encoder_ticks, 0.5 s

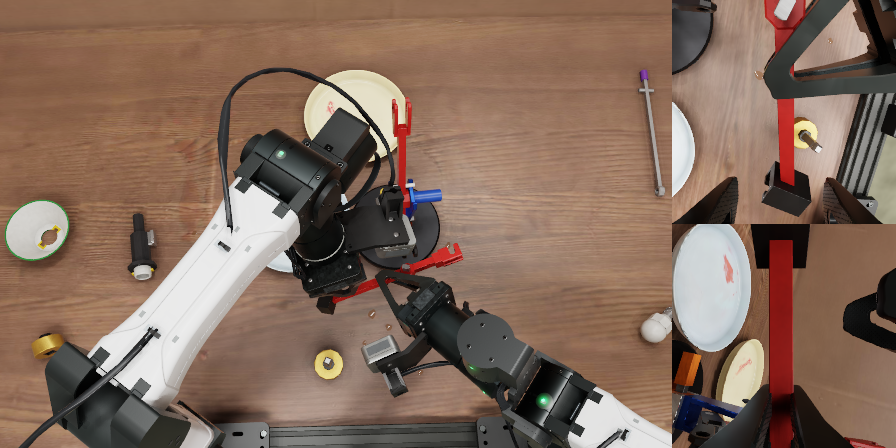R joints 53 47 15 13 10 -89, 207 -18 187, 70 65 -31, 19 25 95, 10. L joints -37 95 92 -87 18 40, 206 38 220, -19 -25 -95, -95 -20 24, 42. Camera 36 40 917, 32 1 -95, -2 -100 -1
2652,2584,2224,2192,2158,1034,10,1632,3130,3093,1058,2248,2508,42

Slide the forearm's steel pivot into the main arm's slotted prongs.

2652,2584,2224,2191,2158,1034,0,1612,3105,2970,1161,2253,2468,42
